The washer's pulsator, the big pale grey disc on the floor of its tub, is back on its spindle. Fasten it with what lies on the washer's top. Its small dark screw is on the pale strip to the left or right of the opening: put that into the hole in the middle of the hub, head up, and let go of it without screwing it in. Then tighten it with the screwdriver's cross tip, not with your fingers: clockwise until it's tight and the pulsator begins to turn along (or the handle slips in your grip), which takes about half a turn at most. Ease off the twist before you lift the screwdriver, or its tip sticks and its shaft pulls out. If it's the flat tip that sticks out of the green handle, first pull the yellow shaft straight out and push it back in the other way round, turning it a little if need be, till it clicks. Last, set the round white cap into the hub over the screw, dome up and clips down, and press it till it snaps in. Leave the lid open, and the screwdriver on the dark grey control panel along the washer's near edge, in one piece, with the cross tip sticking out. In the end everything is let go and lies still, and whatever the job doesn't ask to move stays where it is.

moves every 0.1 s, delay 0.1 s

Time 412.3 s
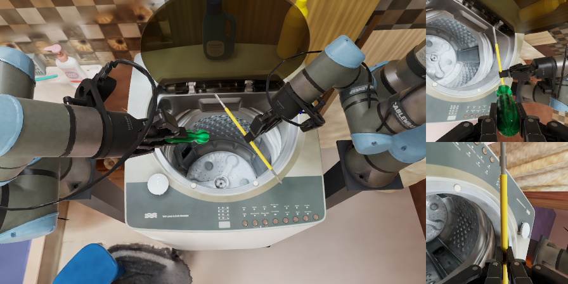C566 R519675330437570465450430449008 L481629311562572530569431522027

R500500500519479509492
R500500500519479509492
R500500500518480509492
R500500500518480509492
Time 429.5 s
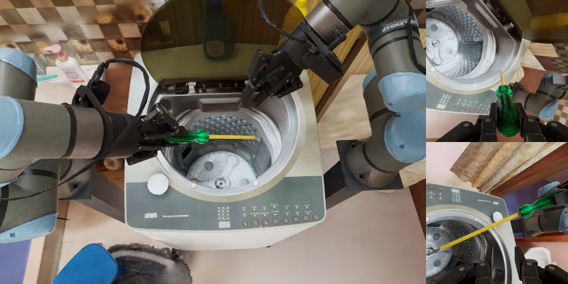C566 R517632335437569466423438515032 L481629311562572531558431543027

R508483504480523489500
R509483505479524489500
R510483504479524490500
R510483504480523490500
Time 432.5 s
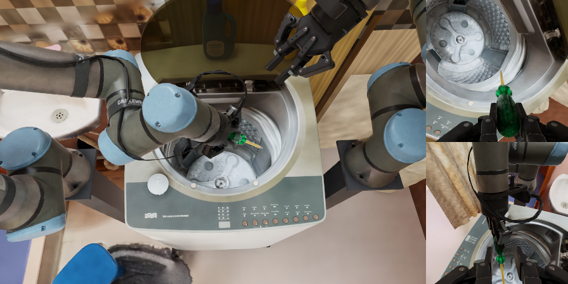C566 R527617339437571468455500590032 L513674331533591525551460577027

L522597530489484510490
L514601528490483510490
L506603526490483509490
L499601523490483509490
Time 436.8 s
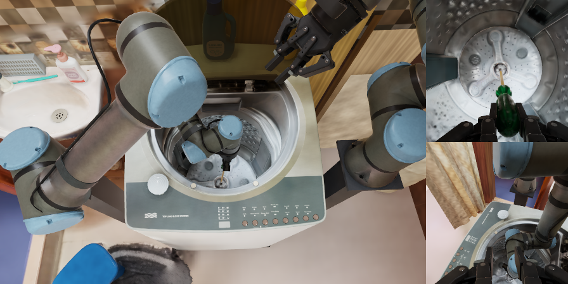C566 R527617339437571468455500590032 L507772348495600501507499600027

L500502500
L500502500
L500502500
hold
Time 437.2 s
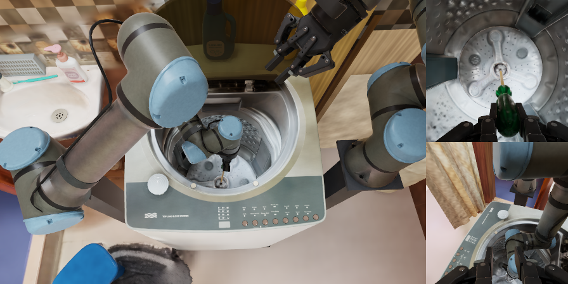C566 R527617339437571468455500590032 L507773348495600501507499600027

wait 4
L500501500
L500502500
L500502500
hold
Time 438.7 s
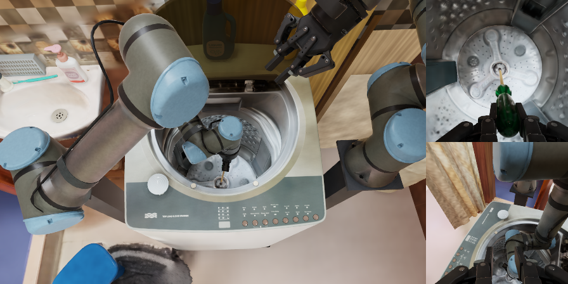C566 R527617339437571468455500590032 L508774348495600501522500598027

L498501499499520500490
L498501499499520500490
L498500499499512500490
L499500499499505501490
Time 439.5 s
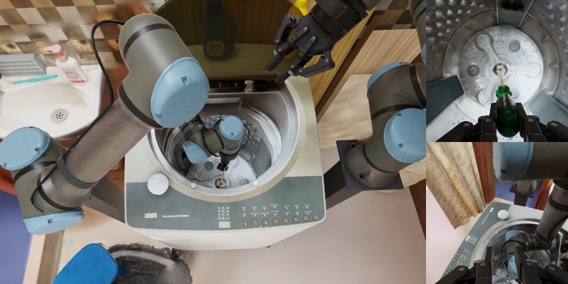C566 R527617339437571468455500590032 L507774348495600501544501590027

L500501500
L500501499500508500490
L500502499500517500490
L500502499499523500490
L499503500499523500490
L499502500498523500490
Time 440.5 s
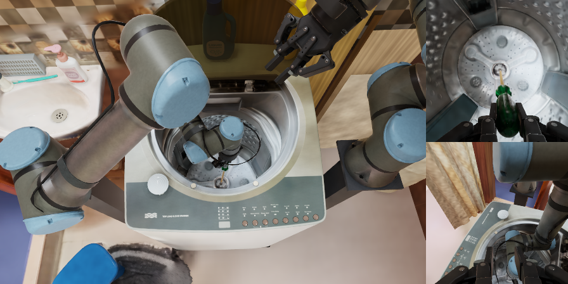C566 R527617339437571468455500590032 L507775348495600501584503554027

L499501499499523500490
L499501499499523500490
L499501499498523501490
L498501499498524501490
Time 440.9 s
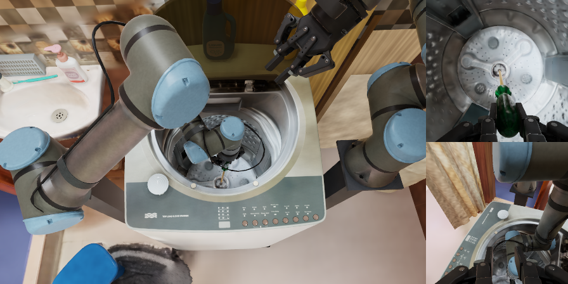C566 R527617339437571468455500590032 L507775348496600501596504527027

L498501499499523501490
L498501499499523500490
L498501499499523501490
L499501499498523501490
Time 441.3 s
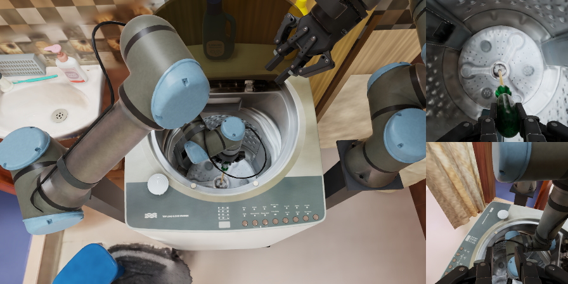C566 R527617339437571468455500590032 L507775348496600501600504498027

L498501500499523501490
L499500500499523501490
L498500500499523501490
L498501499498523501490
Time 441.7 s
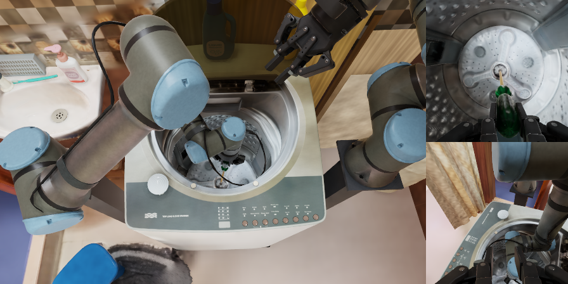C566 R527617339437571468455500590032 L507775348495600501595505469027

L499501499499523500490
L499501499499523500490
L499501500499523500490
L499501500498524501490
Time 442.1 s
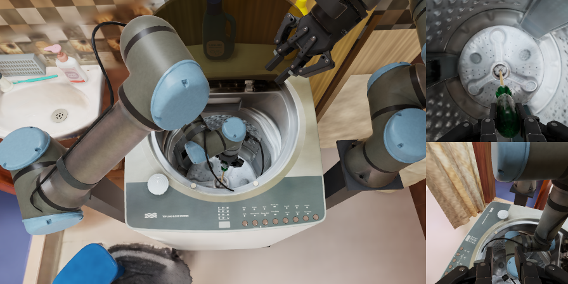C566 R527617339437571468455500590032 L507775348495600501582504443027

L498501500499524501490
L499501500499515501490
L499500499500506500490
hold
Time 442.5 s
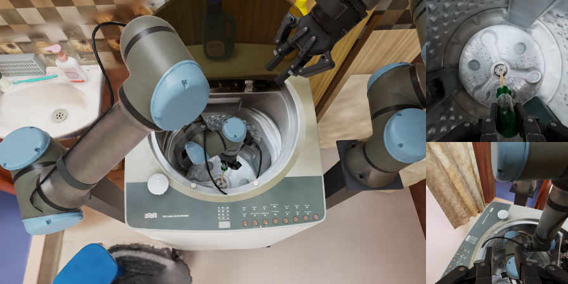C566 R527617339437571468455500590032 L507775348494600500568504427026

hold
hold
hold
L500501500500497500490
L500501500500494500490
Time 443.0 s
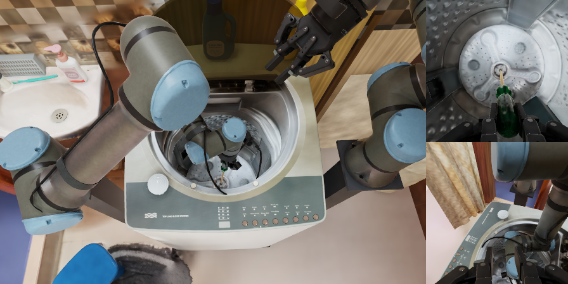C566 R527617339437571468455500590032 L507775348494600501569504428026

L500500500500492500490
L500500500500492500490
L500499500500495500490
L500497501
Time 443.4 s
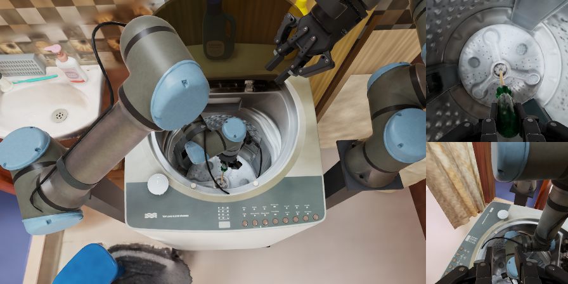C566 R527617339437571468455500590032 L507775347494600500575504434026

L500495501
L501494501
L501492501
L501491501
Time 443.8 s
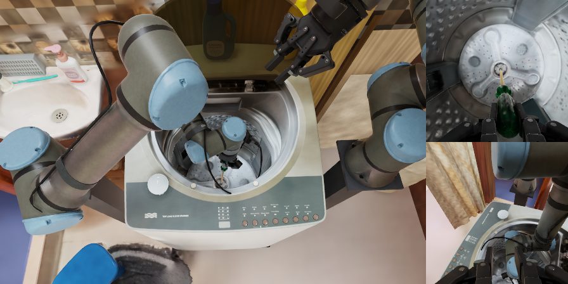C566 R527617339437571468455500590032 L507773347494600500575504434026

L501493500
L501496500
L500499500
L500499501
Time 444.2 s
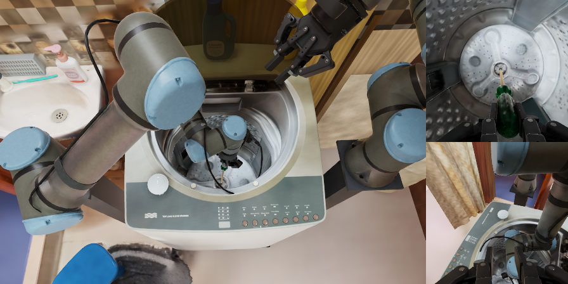C566 R527617339437571468455500590032 L506772347494600500575504435026

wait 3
L503496501501499499490
L506486501502498498490
L511471500503497497490
L516455499504495496490
L520441498505494494490
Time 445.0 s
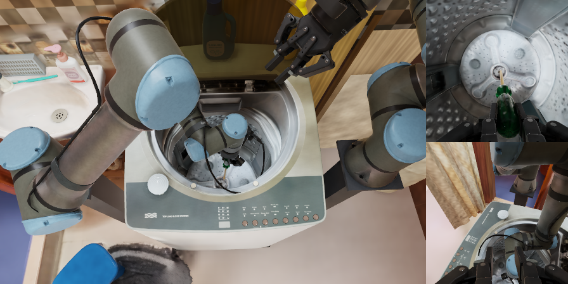C566 R527617339437571468455500590032 L510763348498600503578504437026

L521429496505492492490
L520418493506491490490
L517409489506490489490
L513401485506489488490
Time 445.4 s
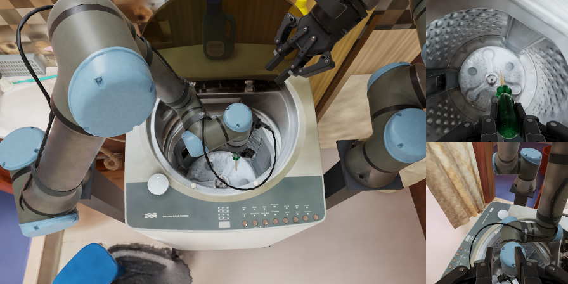C566 R527617339437571468455500590032 L518734346509599511585499447026

L506397480505488486490
L499395476505488485490
L490396473504488484490
L483398471503487484490
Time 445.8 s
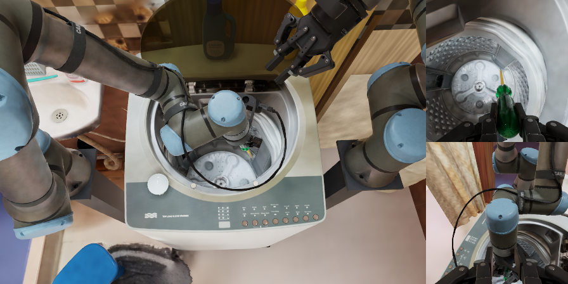C566 R527617339437571468455500590032 L518695338524595520590485459026

L474402469501487483490
L468409468500488482490
L462417469499489482490
L459426470499489483490
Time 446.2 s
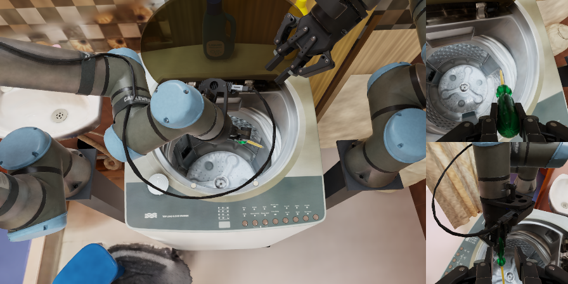C566 R527617339437571468455500590032 L509665327539588525590468472026

L456435472498489484490
L456445474497490484490
L457454478496492485490
L461463481496493487490
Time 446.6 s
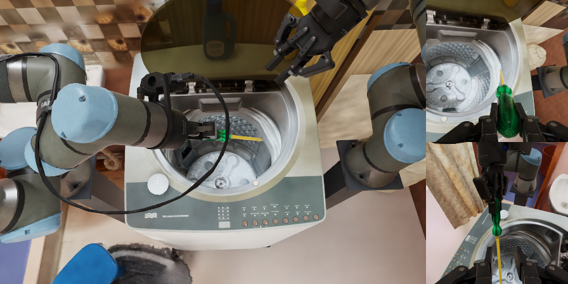C566 R527617339437571468455500590032 L492639316555578529583446486026

L466471484496494489490
L472478487497495491490
L479485492498497493490
L487492495499498496490
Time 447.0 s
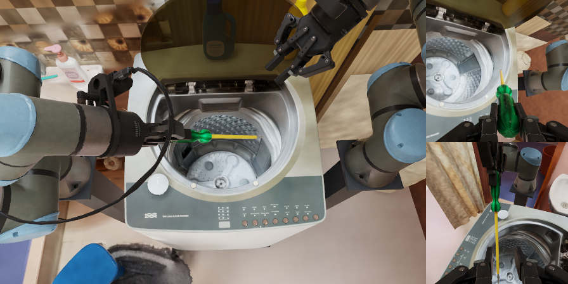C566 R527617339437571468455500590032 L481629311563571530576436493026

L494498498
hold
hold
hold
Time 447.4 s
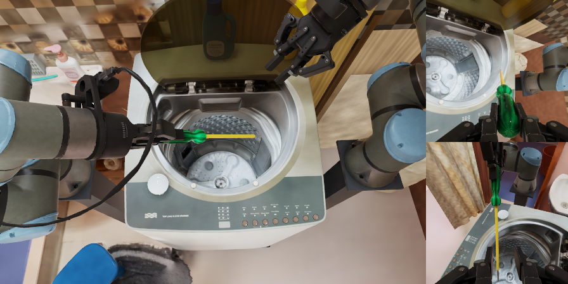C566 R527617339437571468455500590032 L479629311564571530575434494026

hold
R496504499
R487516496
R475533491
R468548485
R467556481
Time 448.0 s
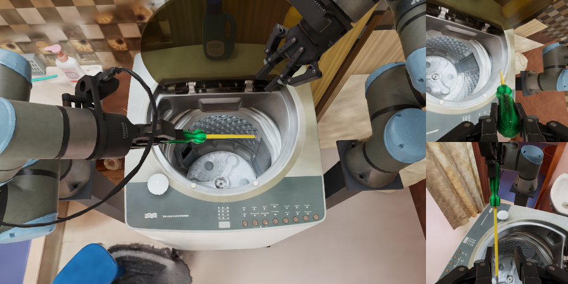C566 R521624337437571468455500590032 L479629311564571530575434494026

R472558478
R479554478499501500500
R487543481
R493528488
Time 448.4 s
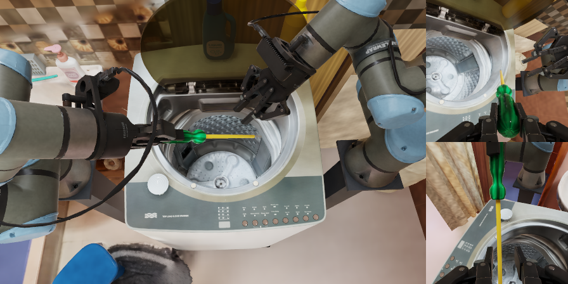C566 R512644329436570468456501590032 L479629311564571530575435494026

R497512495
R499503499
hold
hold
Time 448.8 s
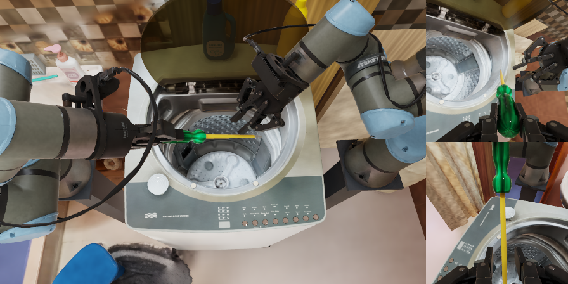C566 R510649327436570468456501590032 L479629311564571530575435494026

hold
R490508496
R473524488501499499500
R467532485502498499500
R479522490
R493506497
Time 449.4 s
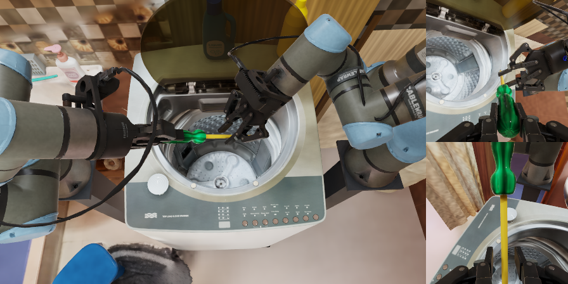C566 R502658323438572468455500589032 L479629311564571530575435494026

hold
hold
hold
R500499500500500500468
R500499500500500500468
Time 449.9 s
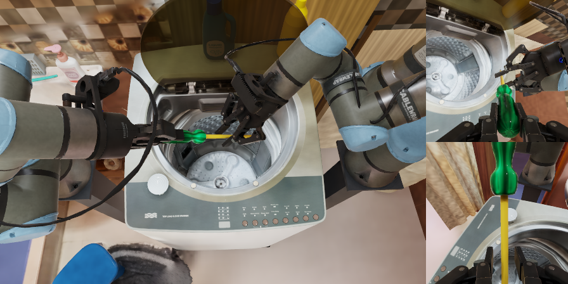C566 R501658323438571468455500589030 L479629311564571530575435494026

R500500500500500500470
R500500500500500500486
R500500500500500500491
R500500500500500500492
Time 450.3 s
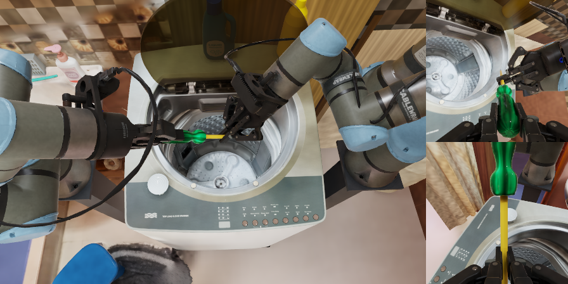C566 R501658323438571469455500589009 L479629311564571530575435494026

R500500500500500500491
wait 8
L500500500500500500522
L500500500500500500523
L500500500500500500523
L500500500500500500515
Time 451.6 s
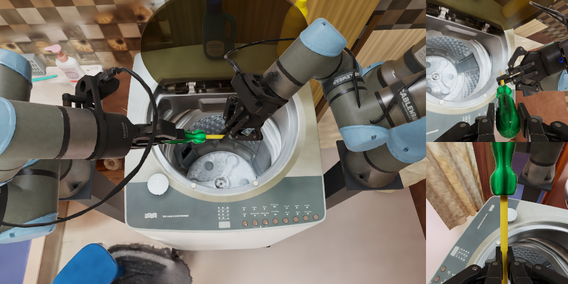C566 R501658323438571469455500589009 L479629311564571530575435494040

hold
hold
hold
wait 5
L496496498500500500515
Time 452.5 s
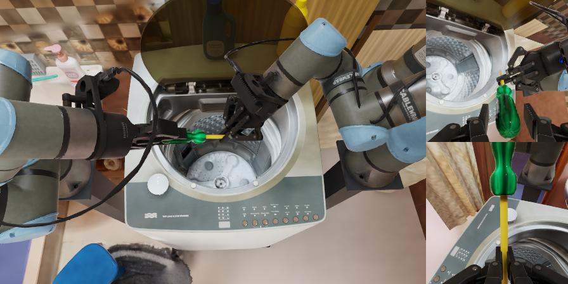C566 R501658323438571469455500589009 L479629311564571530575435494049

L492491496500500500515
L490487495500500500514
L490486495
L492489496
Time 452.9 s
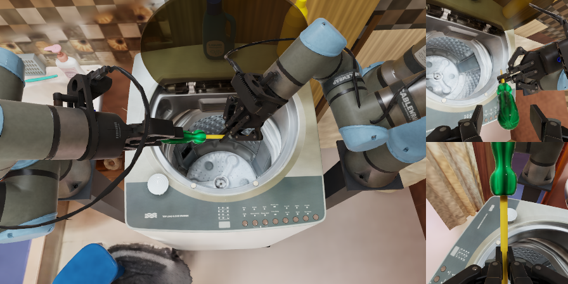C566 R501658323438571469455500589009 L476626309563571530576435494063

L491489495500500500515
L491489495500500500515
L489486494500500500514
L489486495
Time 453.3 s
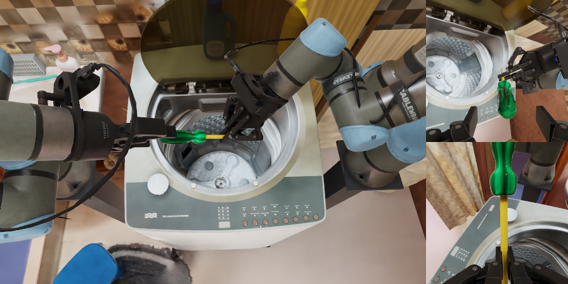C566 R501658323438571469455500589009 L473622307563571530576435495078

L491488495
L495493497
L499497499
hold
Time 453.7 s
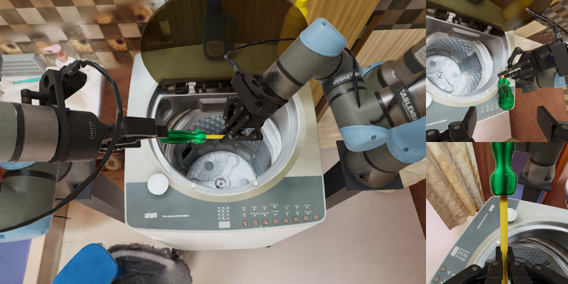C566 R501658323438571469455500589009 L471620306563571530576435495078

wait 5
R499502498502498500491
R499505497504495500491
R498508495507492499491
R497511493509489499491
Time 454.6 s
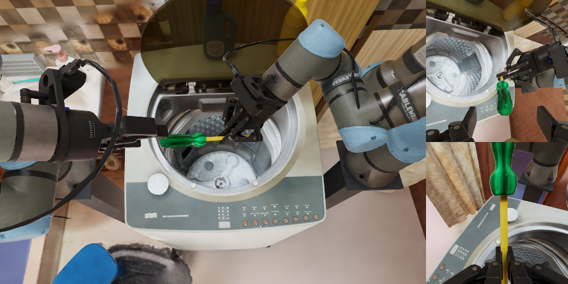C566 R501659322439572468451497587009 L471619306563571530576435495078

R497513491511487499491
R497515490513484500491
R497516489514482500491
R497518487515480500491
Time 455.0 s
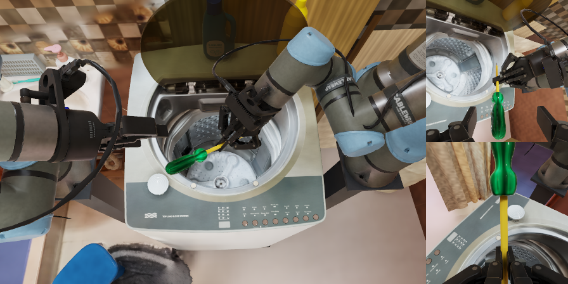C566 R500664318445578469434483574009 L471619306563571530576435495078

R497521486516478499491
R498522486517475499491
R499523485518473499491
R500523485518471499491
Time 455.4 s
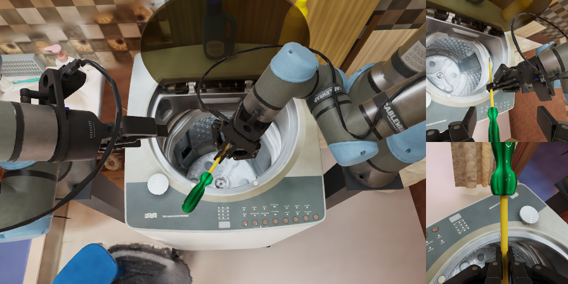C566 R499671313454584471418472550009 L471619306563571530576435495078

R501524484518470498491
R501525484518468498491
R502525483518467498491
R503525484518466497491
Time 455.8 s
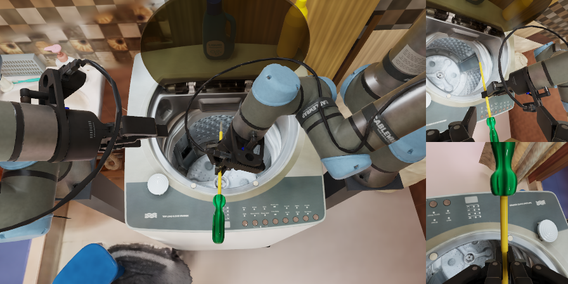C566 R500681307468592476406467501009 L471619306563571530576435495078

R505524484517465497491
R506524485516464496491
R506523485515464496491
R506522486514465495491
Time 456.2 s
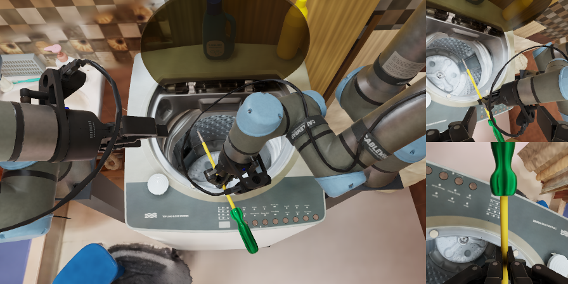C566 R502689301481597484415476453009 L471619306563571530576435495078

R507521487513465495491
R507521488512466495491
R507519489511467495491
R507518490511468494491
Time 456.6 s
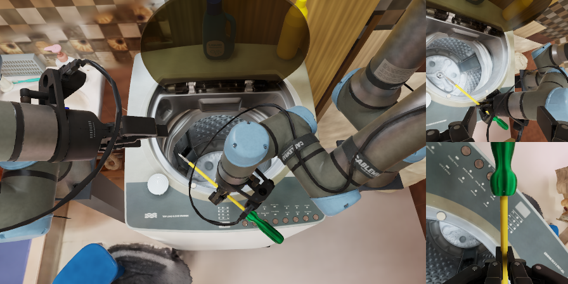C566 R504697296492599494443490419009 L471619306563571530576435495078

R507516491510469494491
R507515492509472494491
R507513493507474494491
R506511494506477495491
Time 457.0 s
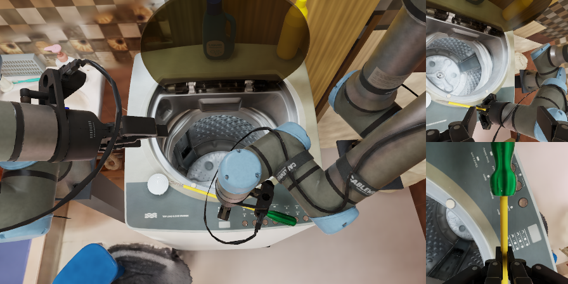C566 R507702293499600504476504403009 L471619306563571530576435495078

R505510495506479495491
R504509496505483496491
R503507497504486496491
R503505498502490497491
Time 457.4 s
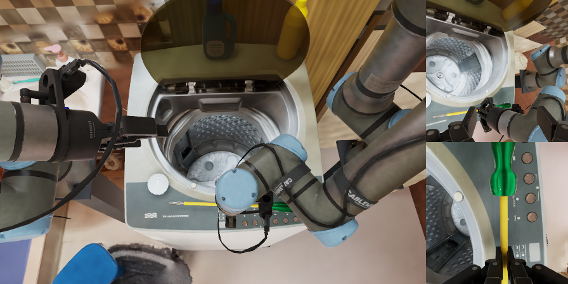C566 R508705292503599510500510401009 L471619306563571530576435495078

R502503499502494498491
R501502499
hold
hold
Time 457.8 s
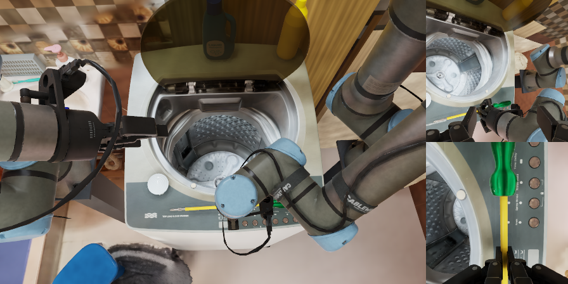C566 R509706291504599512505512401009 L471619306563571530576435495078

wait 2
R501504501
R501508502
R501510502500501500491
R500510502
R500509502
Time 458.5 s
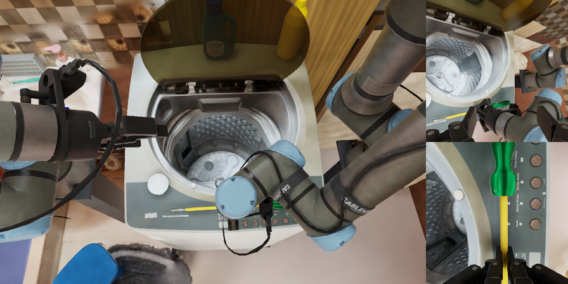C566 R509708291504599512505512401009 L471619306563571530576435495078

R501508503
R501506502
R501505502
R500503501
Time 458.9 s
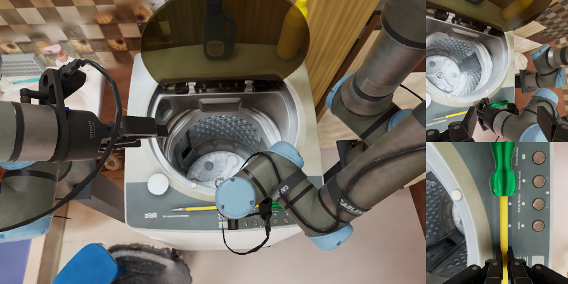C566 R509711292504599512504512401009 L471619306563571530576435495078

hold
R500500501500501500523
R500500501500501500523
R500500501500501500523
